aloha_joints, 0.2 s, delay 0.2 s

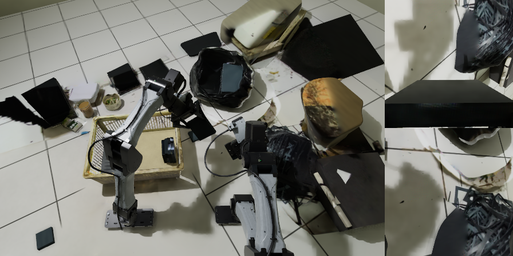R joints -2 44 58 -58 2 -30, 228 -243 256, 71 -6 -70, 30 -88 37, 97. L joints -29 114 123 -84 37 -36, 314 -60 261, -12 -62 -77, 7 -78 62, 83. Camera -181 -49 972, 55 0 -84, -3 -100 -2
[-0.509, 1.997, 2.150, -1.467, 0.647, -0.621, 0.85, -0.037, 0.774, 1.009, -1.012, 0.028, -0.522, 0.99]

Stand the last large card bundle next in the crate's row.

[-0.338, 1.906, 2.170, -1.536, 0.566, 0.166, 0.69, -0.447, 0.954, 1.148, -1.177, -0.566, -0.704, 1.00]
